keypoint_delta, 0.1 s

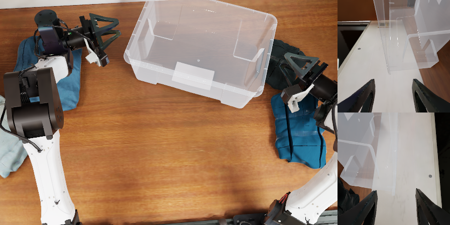R 328 736 446, -70 6 71, -8 -100 1, 48. L -144 753 567, 94 3 35, -2 100 -1, 48. Camera 876, 1 93 37, 100 -1 0

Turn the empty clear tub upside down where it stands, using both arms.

R490502504495499493497508496 L514490498506504484506495484
